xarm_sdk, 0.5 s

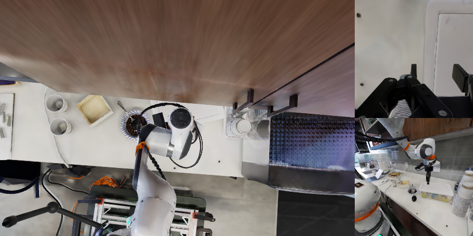R 467 -101 231, 0 0 -100, 93 37 0, 51. Camera 350 -92 1560, 11 1 -99, 13 -99 1
arm.set_servo_cartesian([466.5, -101.3, 231.2, -179.8, 0.2, 111.6])
arm.set_gripper_position(491)

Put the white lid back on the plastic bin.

finish()
